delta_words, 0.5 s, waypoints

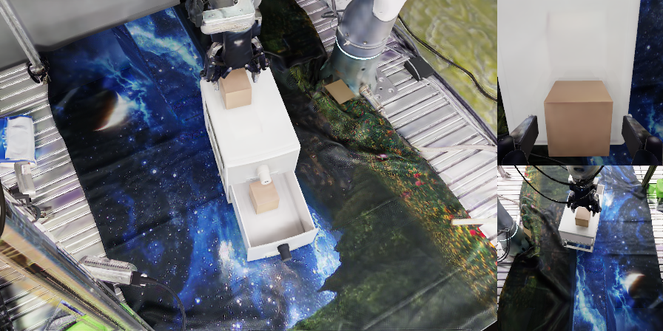R -14 747 588, 0 100 0, -96 0 -27, 76. Camera 1000, 2 89 46, 100 -2 0

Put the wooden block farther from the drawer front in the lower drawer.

R up 4 away 2 tipaway 0 close 56
